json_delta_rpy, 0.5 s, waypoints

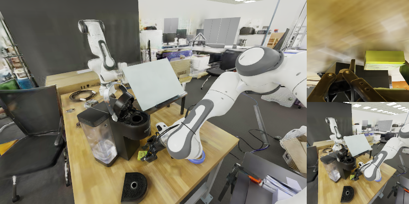R 600 118 16, 56 49 -67, -66 75 0, 72. Camera 243 395 617, 59 -63 -51, -74 -67 -3

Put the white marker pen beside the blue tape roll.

{"arm": {"position": {"x": -6.2, "y": -5.4, "z": 9.2}, "rotation": {"roll": 0.0, "pitch": -0.4, "yaw": 0.1}}}
